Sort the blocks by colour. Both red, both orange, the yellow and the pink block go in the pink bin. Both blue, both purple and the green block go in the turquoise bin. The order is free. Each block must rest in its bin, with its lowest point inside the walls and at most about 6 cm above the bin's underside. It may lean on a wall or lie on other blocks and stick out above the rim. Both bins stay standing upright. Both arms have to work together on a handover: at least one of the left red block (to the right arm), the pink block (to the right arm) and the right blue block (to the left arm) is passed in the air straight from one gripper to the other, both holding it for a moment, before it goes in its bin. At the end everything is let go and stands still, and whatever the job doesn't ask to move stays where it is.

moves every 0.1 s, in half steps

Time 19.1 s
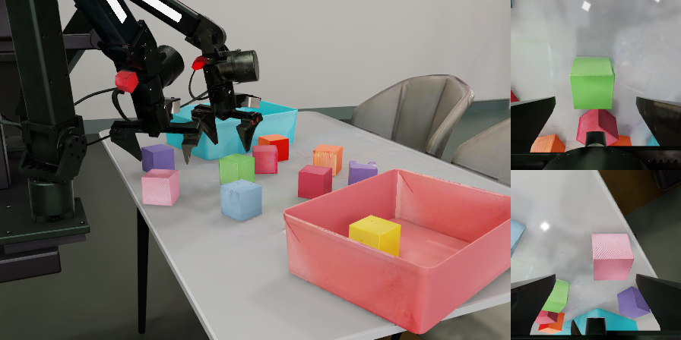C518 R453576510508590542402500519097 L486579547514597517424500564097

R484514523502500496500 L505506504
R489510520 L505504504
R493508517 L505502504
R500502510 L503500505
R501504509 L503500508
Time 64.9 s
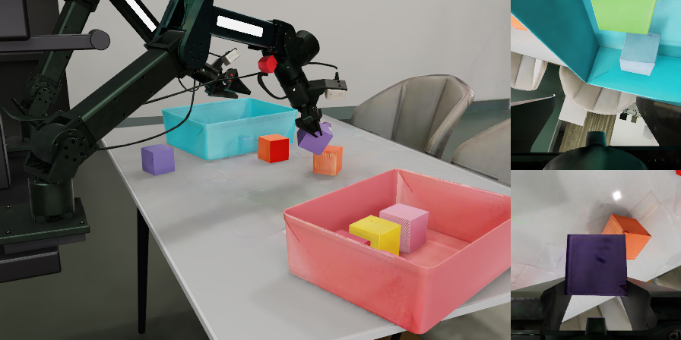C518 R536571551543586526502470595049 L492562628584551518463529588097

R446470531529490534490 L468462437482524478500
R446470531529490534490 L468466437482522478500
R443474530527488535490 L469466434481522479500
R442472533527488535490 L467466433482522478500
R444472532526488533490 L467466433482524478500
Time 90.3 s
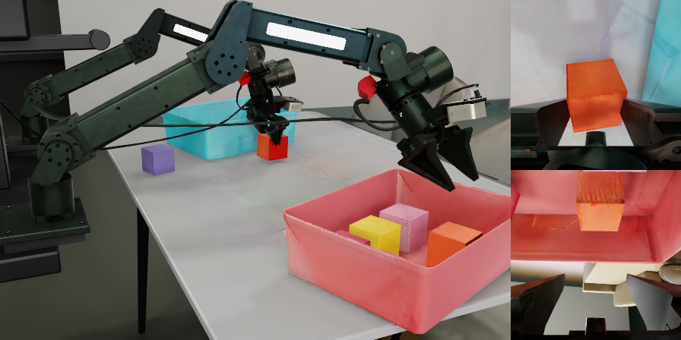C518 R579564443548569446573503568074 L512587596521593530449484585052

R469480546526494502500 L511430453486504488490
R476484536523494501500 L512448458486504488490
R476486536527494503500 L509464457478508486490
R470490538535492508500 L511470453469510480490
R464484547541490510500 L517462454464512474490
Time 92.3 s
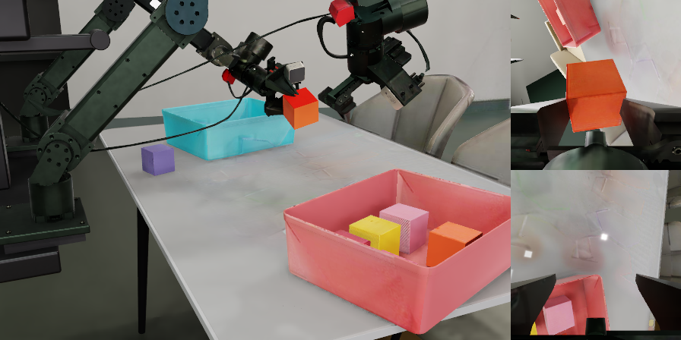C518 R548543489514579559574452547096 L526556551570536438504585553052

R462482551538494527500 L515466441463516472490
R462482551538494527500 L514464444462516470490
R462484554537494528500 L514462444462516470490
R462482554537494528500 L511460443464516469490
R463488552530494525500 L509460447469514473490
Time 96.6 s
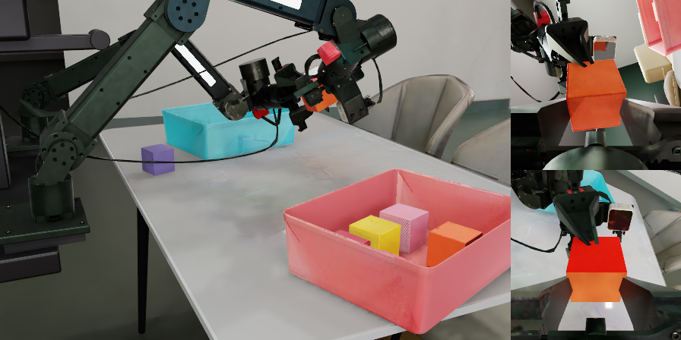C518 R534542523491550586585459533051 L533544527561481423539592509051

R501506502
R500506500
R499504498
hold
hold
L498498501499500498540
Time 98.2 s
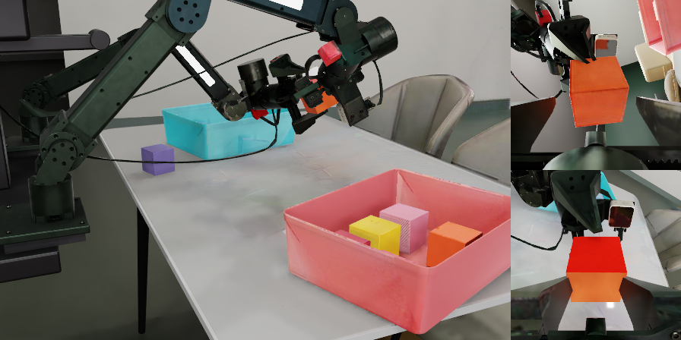C518 R534543521490551585585459534051 L532544528562481424539592509097

R516484435498500494490 L470510533
R517488427495496482490 L454514539506500505500
R517490427493492469490 L444518542510500510500
R516498432488488462490 L439518538519498516500
R517502437485488457490 L438524536524494524500
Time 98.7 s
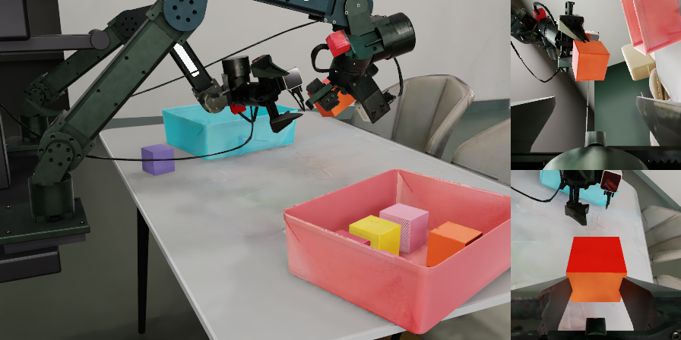C518 R538541505497556583574446539051 L520547538565492425530594517097

R515508438483486458490 L437526532528492529500
R517508437482486457490 L436528530531492530500
R517512437481484459490 L434536531530492533500
R518514439481484459490 L434536531530490533500
R518514439480482461490 L433538530530490533500
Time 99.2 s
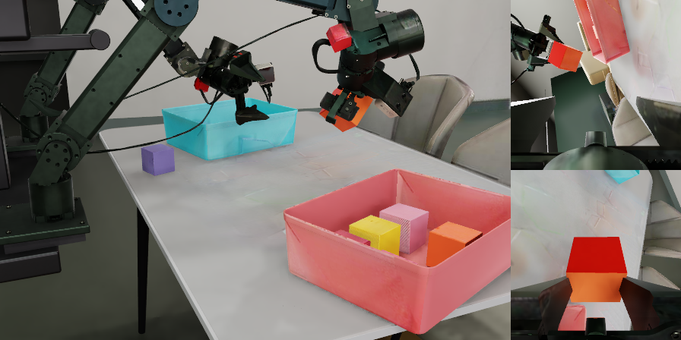C518 R542544491507565576550432554051 L505552545569525432506592539097

R518514439477480460490 L430536529531490534500
R518516439475480461490 L430536529531490534500
R518516439475478461490 L429534530530490535500
R520516437476478463490 L427534529529490534500
R520520437476478466490 L427534529529490534500
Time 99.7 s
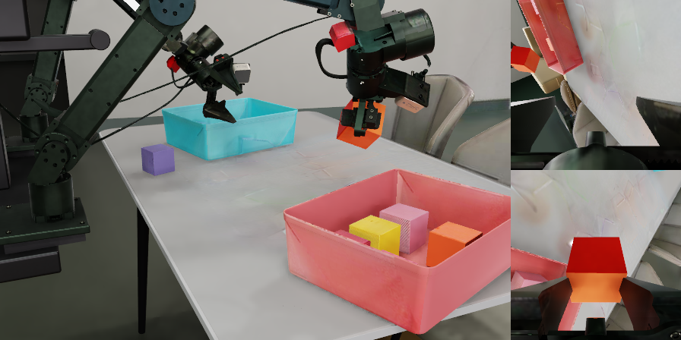C518 R547547477515573566520432571051 L489558552563557447480578559097

R519522440473476468490 L427532529529490534500
R519524440471474469490 L427530529530490535500
R519526440471472469490 L426530527530490535500
R519526440472472471490 L425532526530490535500
R520526442470472472490 L422532525529490534500
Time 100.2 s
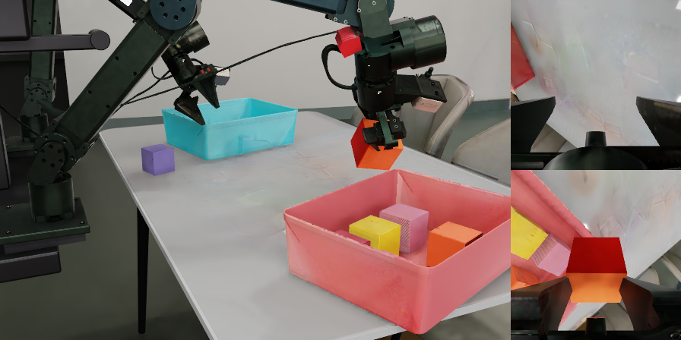C518 R551553464521581554490446584051 L472564559548581468457554572097

R521526443472472473490 L423530527529490534500
R523526442470470475490 L425530526529490534500
R523528442468470476490 L425528526529490534500
R521530443468468479490 L425530526529488534500
R521532443469468480490 L425530528530486535500
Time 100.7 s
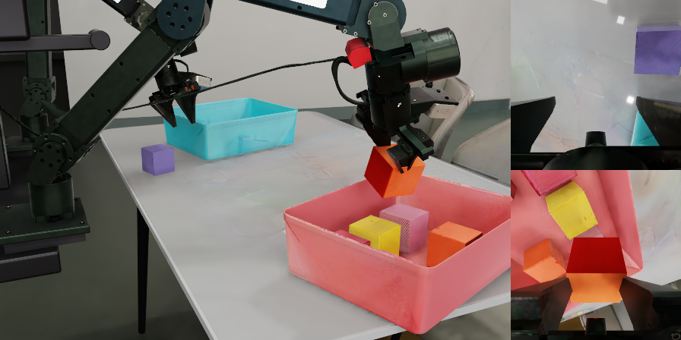C518 R555560453524587542465467588051 L458569564530595489443527578097

R520534445470468482490 L425530526527488532500
R518534446470466485490 L425530526526488530500
R519536447470466485490 L436528523518490522500
R518540449472466488490 L446526521512492514500
R513526466480478492490 L468514513507494507500
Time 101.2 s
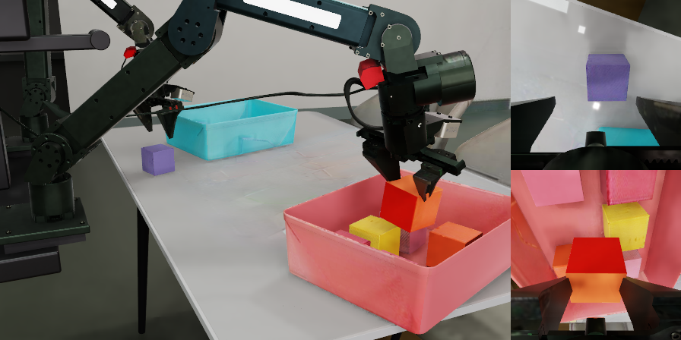C518 R559569441525592529441491580051 L442576569510599506436502577097

R509524474487484495490 L482510510
R509524479490488497490 L489510508
R509528479492490496490 L486510508
R507526478493494497490 L489508505
R507518483493496497490 L492504506
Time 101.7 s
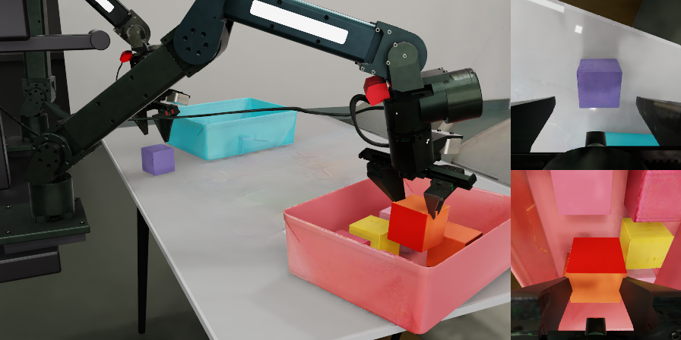C518 R560575436525594524433499574051 L439579570509599508435500576097

R505518489 L493504505
R503516493 L495504503
R504514495 L495504503
R503518493 L495504503
R500520493 L495504503
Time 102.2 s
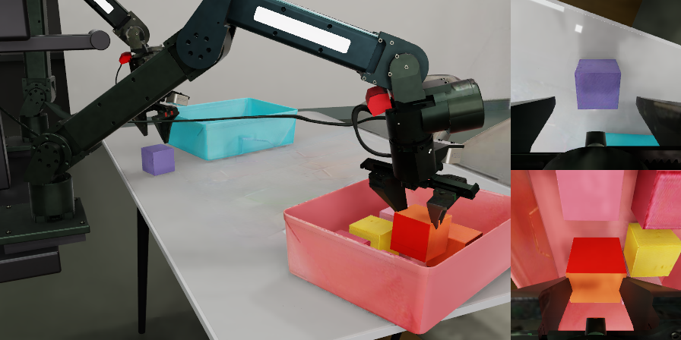C518 R561578435525594523432500574051 L439580571510599508435500576097

R499514496 L495504503
R500508497 L495502503
R500504497 L496502501
L496502501
L496500501
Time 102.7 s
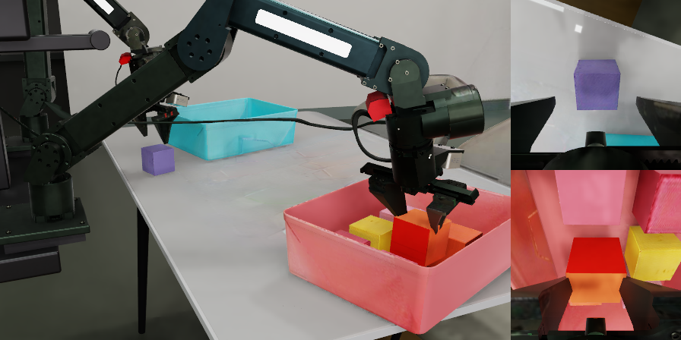C518 R561579434525594523432500574051 L439580571510599508435500576097

hold
hold
hold
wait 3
R500518500 L502520503
R500538500 L503540505
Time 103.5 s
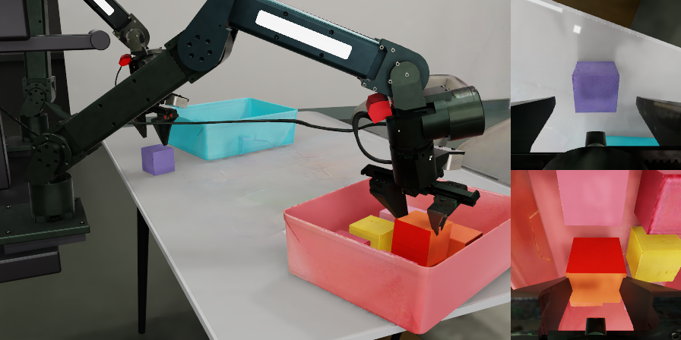C518 R561581434526594523432500574051 L438582571508599508434499576097

R497550500 L506546505
R497548500 L512542506
R500532500 L511528505500502497480
R500520500 L508520504500502497480
R498512501500498500524 L507508503500502497460
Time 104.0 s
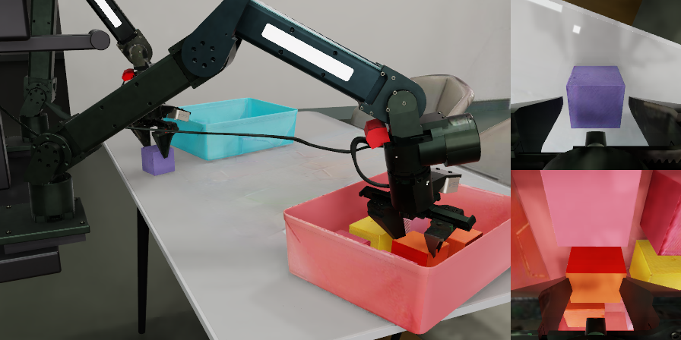C518 R561589434525594523432500574052 L439590572509599509434499575072

R498506501500498500524 L504504502499502498460
R498504501501500502520 L501502502500502500460
L501502502500500500460
L500502500500500500460
L502502499500500500460
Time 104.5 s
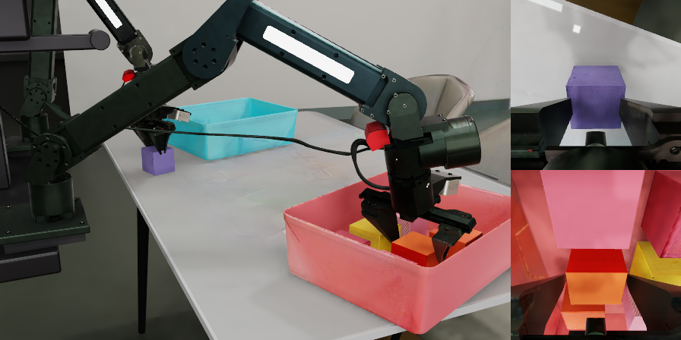C518 R561589434525594523432500573074 L439590572509599509435499576050

L503500500
R498492501 L500480500
R498482501 L497460500
R501458502 L502424513
R501436502 L504400524
R501416502 L509404540498502501490
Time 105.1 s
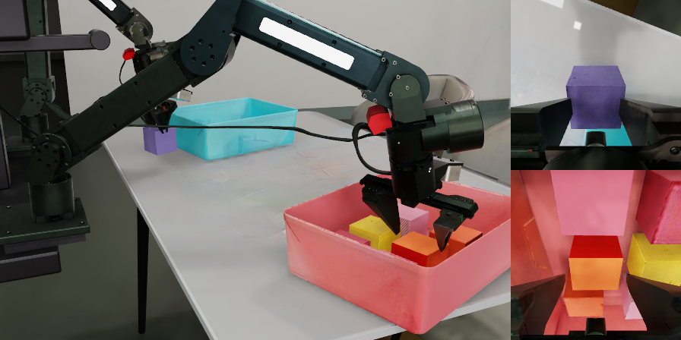C518 R561582434525594523432500573074 L441575576511599509434500575050

R500410503 L509424548
R497422502 L512444552498506504490
R494434502 L518452551497506502490
R492458503 L521464554497506502490
R495474503 L524468559
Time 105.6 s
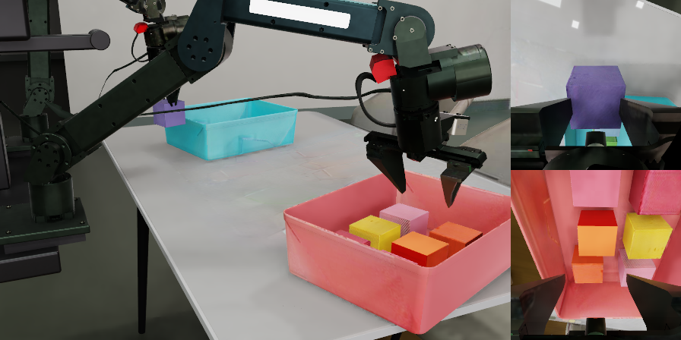C518 R562567434526594523432501573074 L445563588510599509435499576050

R497490502 L527474559
R500496503 L528478561497506500490
L529484563497506500490
L530488564497506500490
L530494564
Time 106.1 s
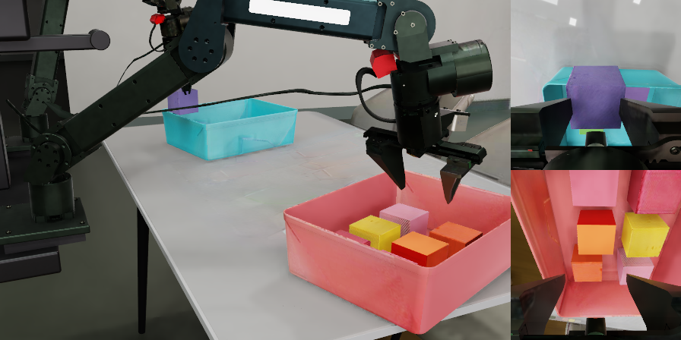C518 R561565434525594523432500573074 L452559604509599509437499577050

L530498564
L532502563
L532504563497506500490
L531510561497506500490
L531514561497506500490
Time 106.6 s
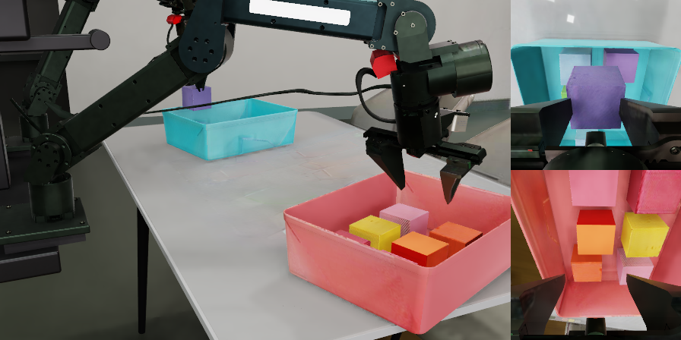C518 R561566434525594523432500573074 L459560621509599509438498578050

L531522559
L530528557496504498490
L529536555
L528542554497504500490
L523552543
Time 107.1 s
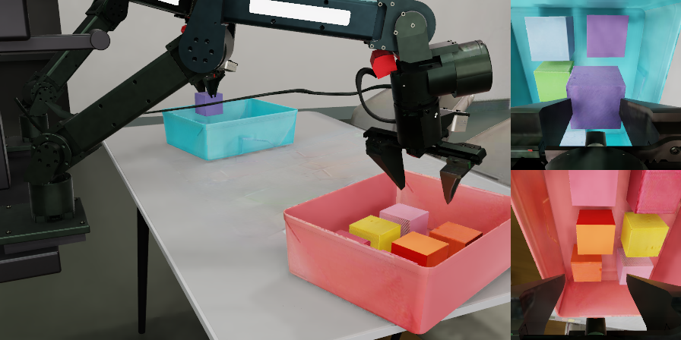C518 R561566434525594523432500573074 L467568637509599509439498580050

L520560535
L514540520
L511532509
L511532505
L510544503
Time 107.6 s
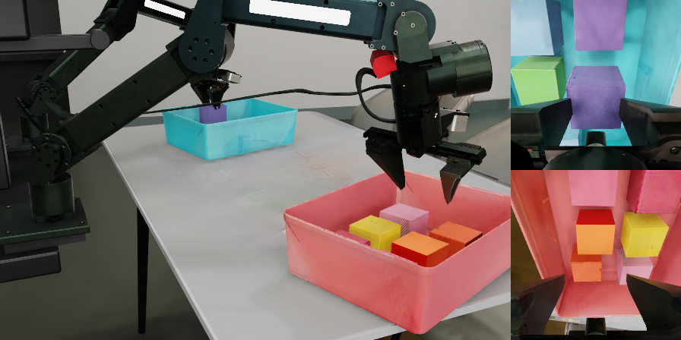C518 R561566434525594523432500573074 L469577641509599509440498580050

L503548498
L503538498
L506530498
L506526498
L506524498
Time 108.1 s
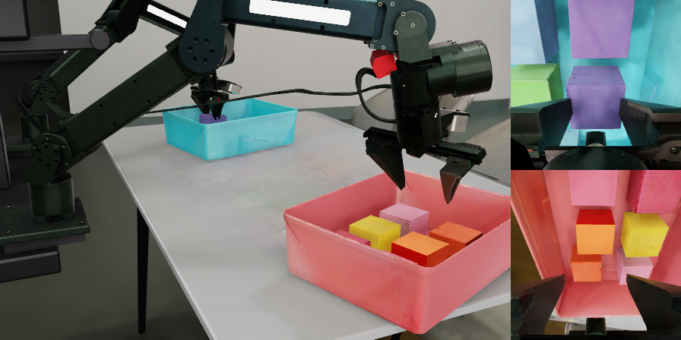C518 R561566434525594523432500573074 L469584641509599509440498580050

L505522497
L503520498
L502520496496502498526
L502520496496502498526
L504516495496502498521
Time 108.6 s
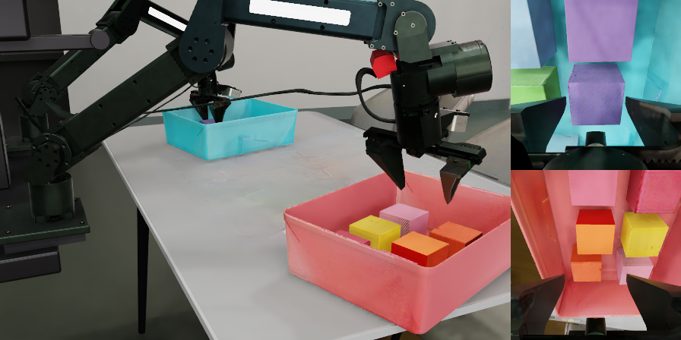C518 R561566434525594523432500573074 L469587642509599509440498580071

L505510497
L505508497
L504506495
L505504497
L503504498
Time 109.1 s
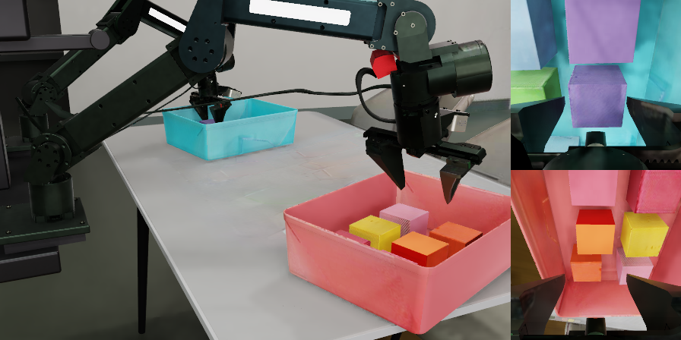C518 R561566434525594523432500573074 L469588641509599508441499580074

L503504498
hold
hold
hold
L500478500
L500458500
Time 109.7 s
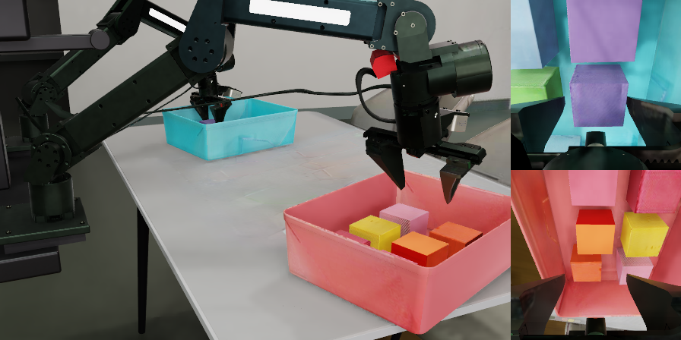C518 R561566434525594523432500573074 L469587641510599507441500581074

L499420498
L499388498
L498388497
L494408492
L491456487496500505500
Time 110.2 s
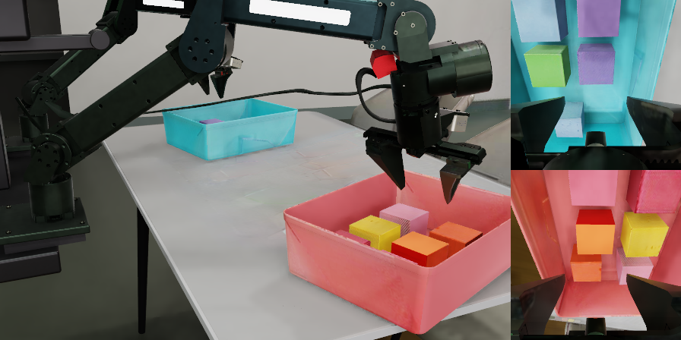C518 R561566434525594523432500573074 L470565643512599509441500581074

L491490487496500505500
L494506492
L497504495
L498502497
hold
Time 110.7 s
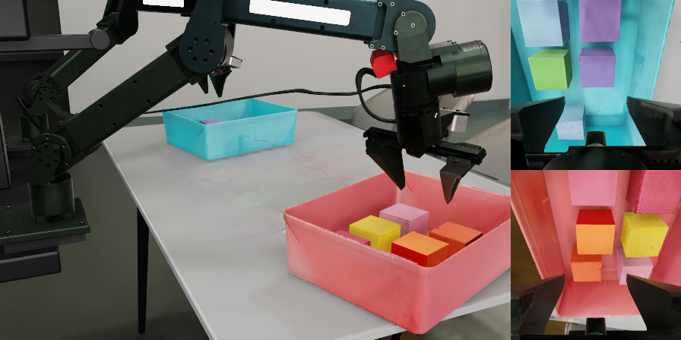C518 R561566434525594523432500573074 L469565641510599507441500581074

hold
hold
hold
hold
hold
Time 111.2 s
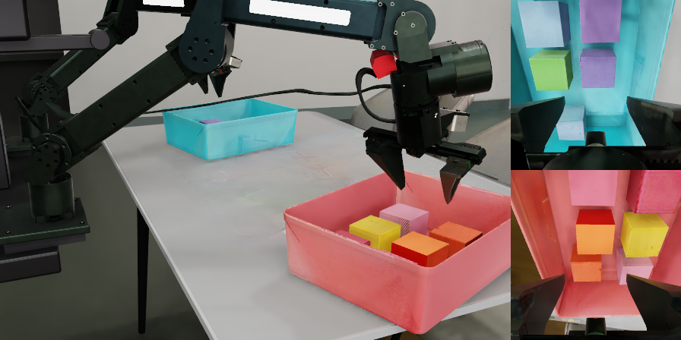C518 R561566434525594523432500573074 L469565641510599507441500581074

hold
hold
hold
hold
hold
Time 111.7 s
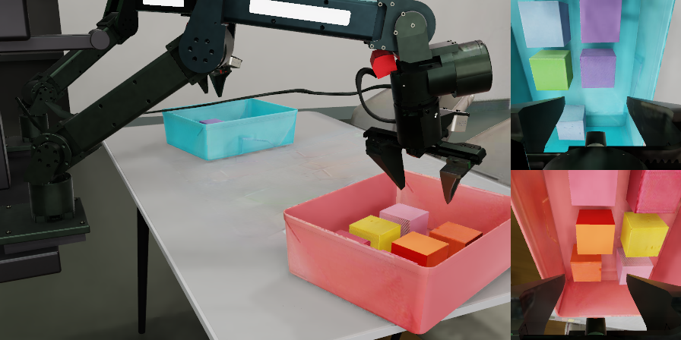C518 R561566434525594523432500573074 L469565641510599507441500581074

hold
hold
hold
hold
hold
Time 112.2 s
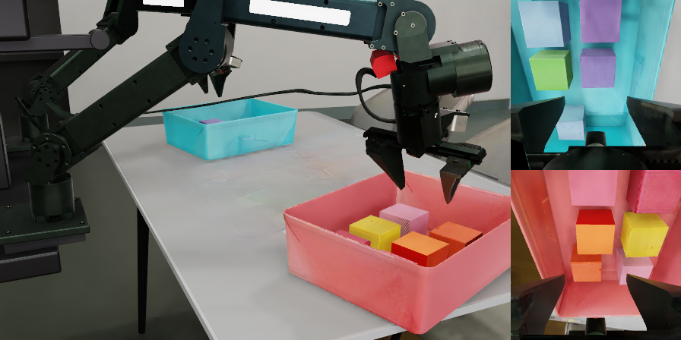C518 R561566434525594523432500573074 L469565641510599507441500581074

done
